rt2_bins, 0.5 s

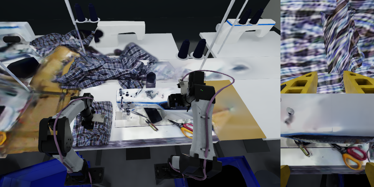R 274 -290 307, 46 2 -89, 3 -100 -1, 94. L 279 240 73, -9 0 -100, -100 1 9, 31. Camera -118 -48 891, 62 -4 -78, -6 -100 1

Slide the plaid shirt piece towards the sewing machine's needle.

0 128 128 128 128 128 128 0 126 128 121 128 128 128 168
